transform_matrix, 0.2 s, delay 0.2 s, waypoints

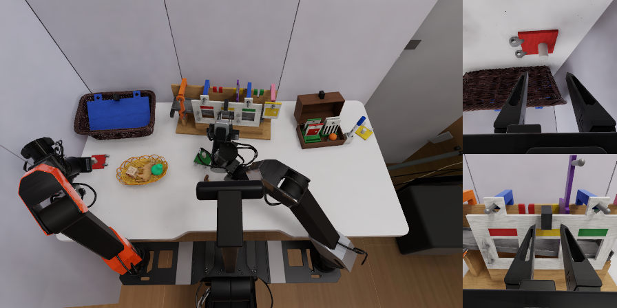R 421 13 197, 98 -10 15, -10 -100 -1, 28. L 308 519 73, 59 10 -80, -8 99 6, 46. Camera -113 -1 855, 50 -1 -87, -1 -100 0
right matrix: -0.152 -0.095 0.984 0.421 0.007 -0.995 -0.096 0.013 0.988 -0.008 0.152 0.197; gripper: 0.028
left matrix: -0.803 -0.083 0.590 0.308 -0.028 0.994 0.101 0.519 -0.595 0.065 -0.801 0.073; gripper: 0.046

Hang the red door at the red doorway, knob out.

right matrix: -0.149 -0.087 0.985 0.421 0.010 -0.996 -0.087 0.013 0.989 -0.003 0.149 0.198
left matrix: -0.812 -0.083 0.577 0.312 -0.037 0.995 0.091 0.519 -0.582 0.052 -0.812 0.061
